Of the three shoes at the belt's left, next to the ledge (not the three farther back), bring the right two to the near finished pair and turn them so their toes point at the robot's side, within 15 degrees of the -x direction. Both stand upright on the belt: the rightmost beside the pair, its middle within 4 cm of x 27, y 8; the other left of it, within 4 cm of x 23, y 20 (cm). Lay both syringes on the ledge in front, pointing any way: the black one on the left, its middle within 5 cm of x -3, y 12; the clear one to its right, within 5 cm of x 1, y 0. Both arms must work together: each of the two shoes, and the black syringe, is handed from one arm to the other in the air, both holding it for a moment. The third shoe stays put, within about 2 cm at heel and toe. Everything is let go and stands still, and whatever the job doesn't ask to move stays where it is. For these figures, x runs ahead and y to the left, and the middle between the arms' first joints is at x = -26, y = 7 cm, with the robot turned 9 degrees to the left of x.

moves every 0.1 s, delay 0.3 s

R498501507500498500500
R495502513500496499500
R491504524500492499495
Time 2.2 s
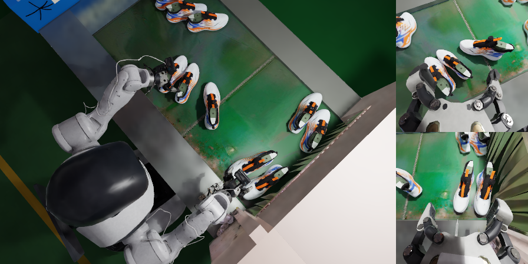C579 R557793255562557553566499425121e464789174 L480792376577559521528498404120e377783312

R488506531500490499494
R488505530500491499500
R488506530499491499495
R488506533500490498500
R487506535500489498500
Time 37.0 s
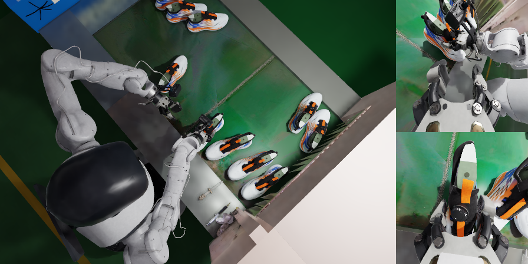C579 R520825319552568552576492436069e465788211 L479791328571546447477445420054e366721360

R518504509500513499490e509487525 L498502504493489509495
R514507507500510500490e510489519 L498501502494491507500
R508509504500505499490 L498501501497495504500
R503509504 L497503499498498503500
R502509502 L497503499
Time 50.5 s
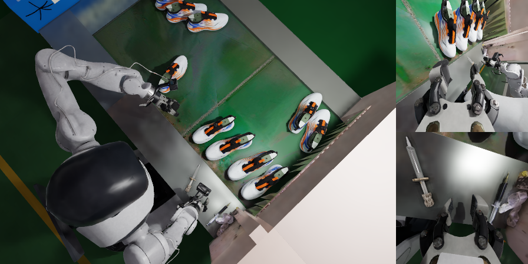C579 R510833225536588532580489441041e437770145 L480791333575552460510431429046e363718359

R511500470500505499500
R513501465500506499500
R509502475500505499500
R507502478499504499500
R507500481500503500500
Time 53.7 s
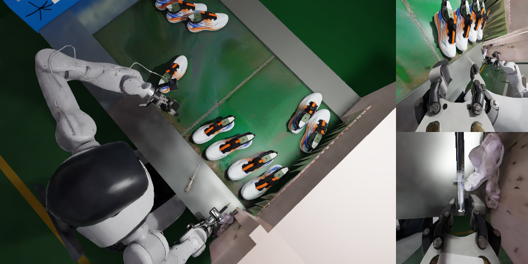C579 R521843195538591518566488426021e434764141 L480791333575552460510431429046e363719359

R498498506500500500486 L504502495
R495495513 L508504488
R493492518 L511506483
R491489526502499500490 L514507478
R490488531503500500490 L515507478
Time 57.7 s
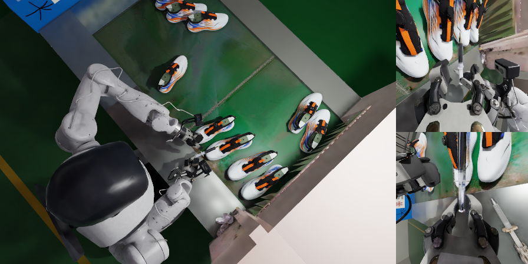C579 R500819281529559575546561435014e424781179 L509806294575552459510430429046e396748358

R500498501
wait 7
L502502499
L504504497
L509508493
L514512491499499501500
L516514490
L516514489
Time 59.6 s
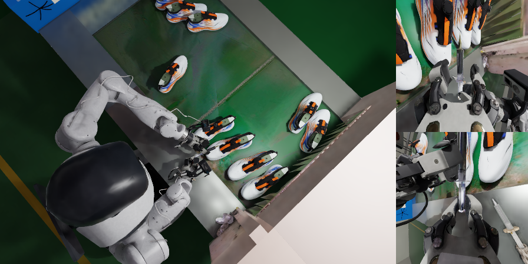C579 R500819281529558576546561435014e424781179 L517814288575553460512430429046e405755353

L501500499500501500460
L501499500500500500468
L500499500500500500486
L500499499500500500486
L500499499499500500486
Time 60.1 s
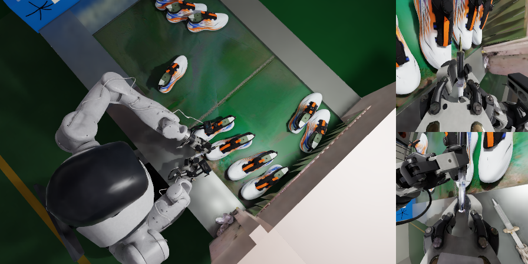C579 R500819281529558576546561435014e424781179 L519815287574554460512431429015e408756352

R499499498500500500530
R499498496500500500530
R497495491499500500524
R495493486499500500506
R495490481 L499500499501501500490
R495488477 L497501499502502500490
R505489474 L490505497506507501490
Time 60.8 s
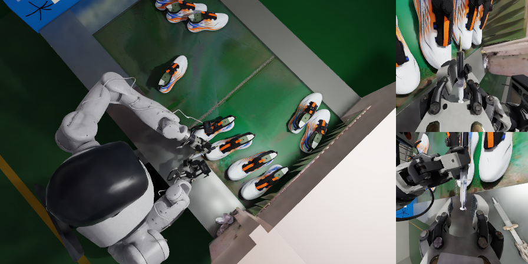C579 R499817279529558576546561436042e423780177 L519815287574554460512430429015e408756352

R515491473 L484509495510511501490
R526495474 L484508495510511501490
R531497477 L484508494509511502490
R531498481 L486507496509509501490e500497502
R528500483 L484509495510511501490e500497502
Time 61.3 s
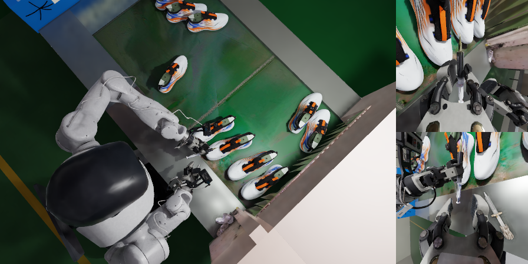C579 R501811269528558576546562436042e421778171 L515818285569558457504437422015e408754353

R527501483 L479511493511513502490
R519501488 L478511493513514502490
R511501493 L479511493513514502490
R503502497 L479511493513515502490
R502502497 L479511492513515502490
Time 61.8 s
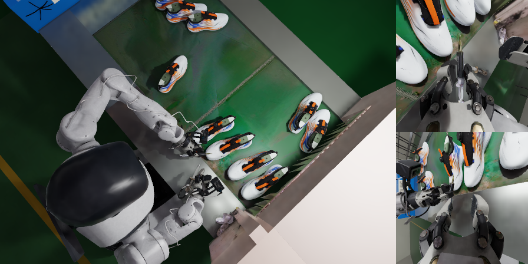C579 R514809260529558576546561436042e429782171 L505822282558568455488453413015e410751355

R501502498 L479510493513514502490
R501502498 L478510492513514501490
R500503498 L478511492513515501490e509498498
R500503498 L478511492513515502490e511499497
R500502498 L479511492512514502490
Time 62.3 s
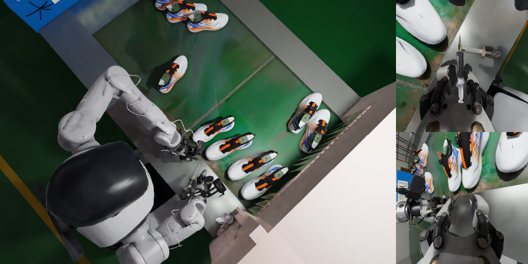C579 R515809259529558576546561436042e430782171 L494828278544580460465474410015e415746356

L479511492512514502490
L480511493512513502490
L483510494510512501490
L490507497506507501490
L494508499504504501490
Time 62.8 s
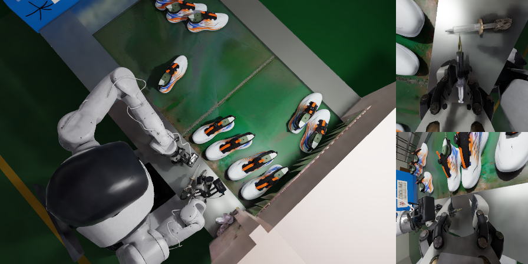C579 R515810259529558576546561435042e430782171 L483834274532589469443493418015e421745354

L496510499503503500490
L496511501503502500490
L498510501
L500509501
L500508502
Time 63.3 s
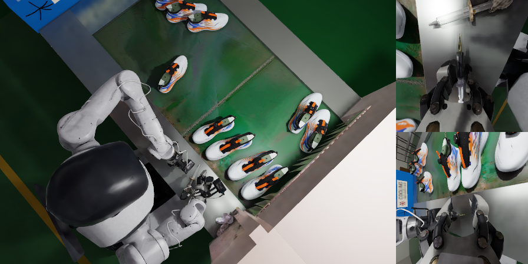C579 R515810259529558576546561435042e430782171 L478839272528592474434499425015e426745351

L500508502
L500505501
L500505501500501500528
L500505501500501500528
L500504502501500500522e497505499
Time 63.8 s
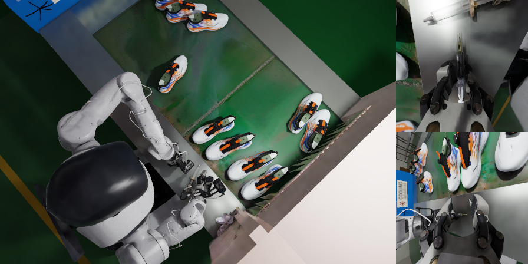C579 R515810259529558576546561435042e430782171 L478842272528593475434500425015e426747350

L501502501501500500505e497505499
hold
L501501502
L500501502
L500501502
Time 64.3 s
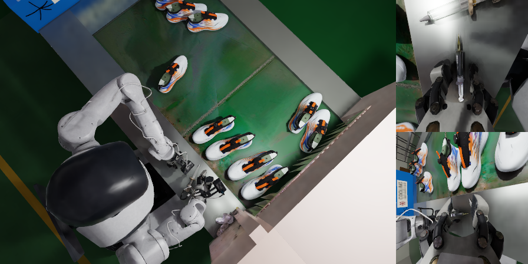C579 R515810259529558576546561435042e430782171 L478843272528593475433500425041e426748350

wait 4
L499494501
L498487501
L498471502
L497459503
L498457503
L497460502e489487511
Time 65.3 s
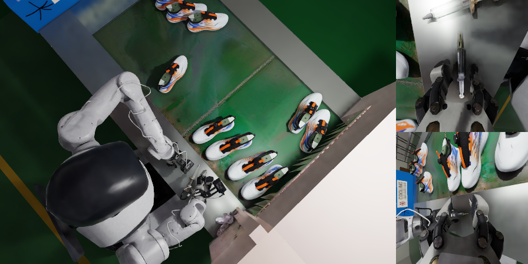C579 R515810259529558576546561435042e430782171 L477840273527593476434500425041e425747351

L498472501e490493507
L500482499
L500491499
L501496499
hold
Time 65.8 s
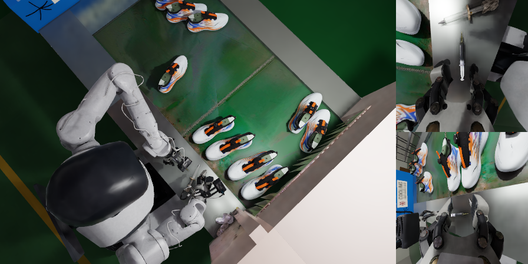C579 R515810259529558576546561435042e430782171 L475824275528593476434500425041e421740356

hold
hold
hold
hold
hold
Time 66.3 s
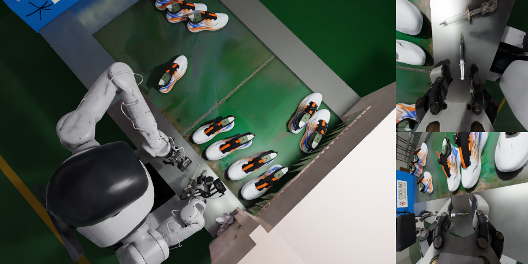C579 R515810259529558576546561435042e430782171 L475822275528593476434500425041e420739357

hold
hold
hold
hold
hold
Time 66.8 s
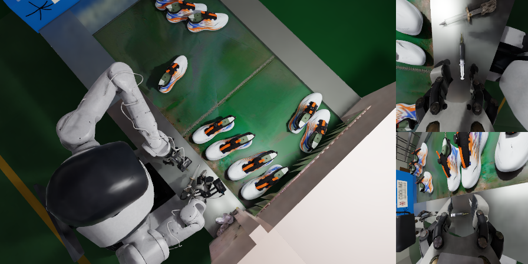C579 R515810259529558576546561435042e430782171 L475822275528593475434500425041e421739357

hold
hold
hold
hold
hold
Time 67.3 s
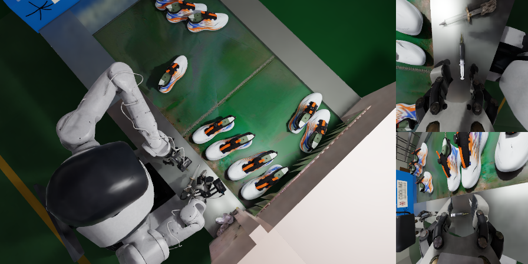C579 R515810259529558576546561435042e430782171 L475822275528593475434500425041e421739357

done
